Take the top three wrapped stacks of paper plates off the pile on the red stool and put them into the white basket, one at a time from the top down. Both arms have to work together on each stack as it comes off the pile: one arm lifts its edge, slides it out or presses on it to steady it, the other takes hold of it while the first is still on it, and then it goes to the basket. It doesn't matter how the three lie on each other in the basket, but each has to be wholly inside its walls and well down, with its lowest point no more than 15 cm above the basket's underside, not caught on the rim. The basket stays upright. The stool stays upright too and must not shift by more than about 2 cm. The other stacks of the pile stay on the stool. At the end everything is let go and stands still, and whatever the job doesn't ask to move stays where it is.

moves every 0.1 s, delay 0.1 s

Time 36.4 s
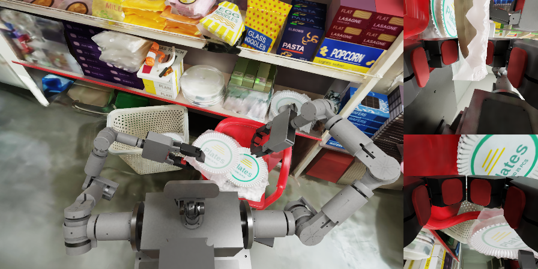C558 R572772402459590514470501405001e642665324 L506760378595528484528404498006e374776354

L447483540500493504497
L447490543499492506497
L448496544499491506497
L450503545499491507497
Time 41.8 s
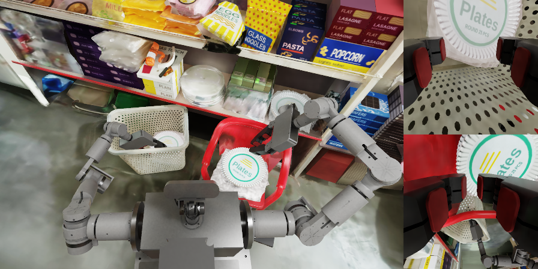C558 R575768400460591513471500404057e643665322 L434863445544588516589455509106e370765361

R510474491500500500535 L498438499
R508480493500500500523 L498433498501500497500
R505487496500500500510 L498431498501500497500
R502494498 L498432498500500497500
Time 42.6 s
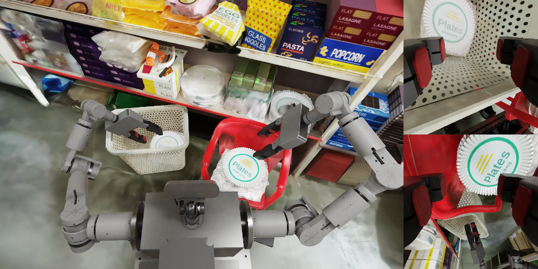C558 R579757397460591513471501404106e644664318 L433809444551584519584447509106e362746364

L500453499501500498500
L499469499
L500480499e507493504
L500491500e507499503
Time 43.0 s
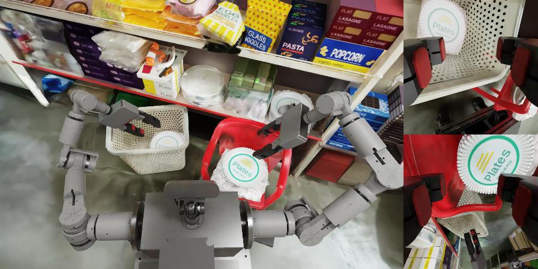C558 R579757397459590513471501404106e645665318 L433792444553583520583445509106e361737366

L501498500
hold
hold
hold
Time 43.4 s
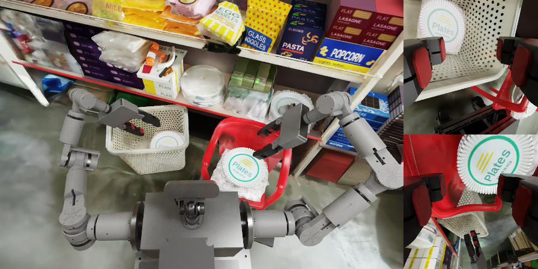C558 R579757397459590513471501404106e645665318 L433790444553583520583445509106e363736367

hold
hold
hold
hold
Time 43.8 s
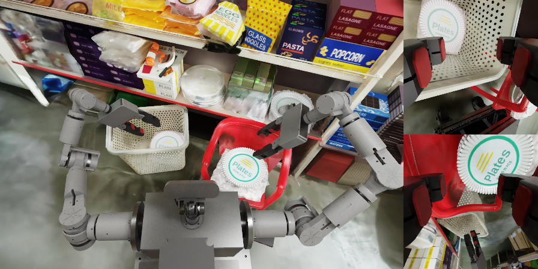C558 R579757397459590513471501404106e645665318 L433790444553583520583445509106e363736367

hold
hold
hold
hold
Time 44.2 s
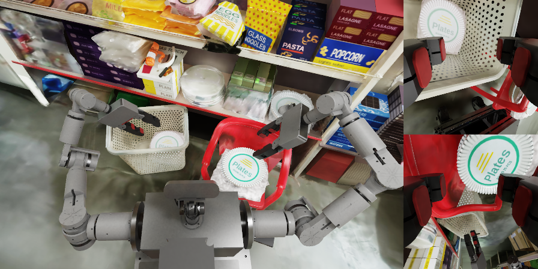C558 R579757397459590513471501404106e645665318 L433790444553583520583445509106e363736367

hold
hold
hold
hold
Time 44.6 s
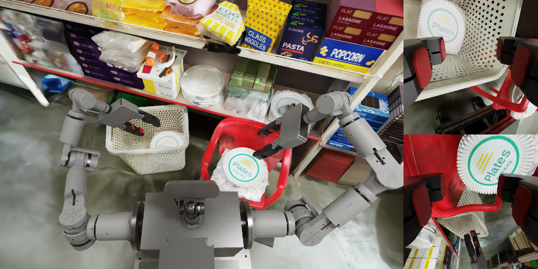C558 R579757397459590513471501404106e645665318 L433790444553583520583445509106e363736367

done
